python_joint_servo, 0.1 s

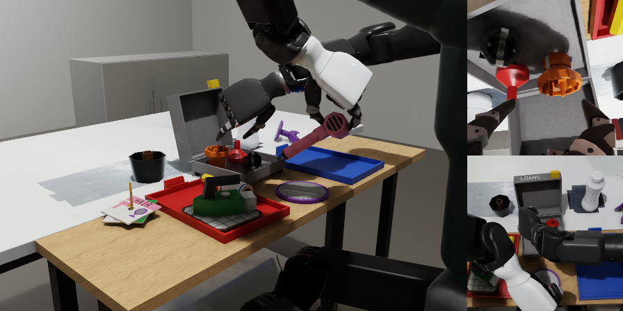R joints -79 -16 82 4 -59 8 45, 512 58 96, 64 -13 -76, 26 96 6, 64, tips 22 55 204, 19 137 201, 3 69 135, -20 76 137, -43 84 138. L joints -114 35 -126 -20 83 -4 45, 271 18 157, 20 -36 -91, -95 -30 -9, 41, tips 6 82 186, 9 144 182, 20 97 133, 42 104 129, 65 111 125. Camera -164 746 349, 67 -68 -29, -72 -70 0
right.servo_j([-1.377, -0.287, 1.433, 0.075, -1.037, 0.135, 0.789])
right.gripper.move(0.064)
right.move_thumb(0.022, 0.055, 0.204)
right.move_index(0.019, 0.137, 0.201)
right.move_middle(0.003, 0.069, 0.135)
right.move_ring(-0.020, 0.076, 0.137)
right.move_little(-0.043, 0.084, 0.138)
left.servo_j([-1.982, 0.608, -2.198, -0.345, 1.443, -0.078, 0.785])
left.gripper.move(0.041)
left.move_thumb(0.006, 0.082, 0.186)
left.move_index(0.009, 0.144, 0.182)
left.move_middle(0.020, 0.097, 0.133)
left.move_ring(0.042, 0.104, 0.129)
left.move_little(0.065, 0.111, 0.125)

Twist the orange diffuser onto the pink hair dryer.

right.servo_j([-1.345, -0.269, 1.465, 0.067, -1.176, 0.122, 0.772])
right.gripper.move(0.071)
right.move_thumb(0.022, 0.056, 0.204)
right.move_index(0.018, 0.136, 0.201)
left.gripper.move(0.000)
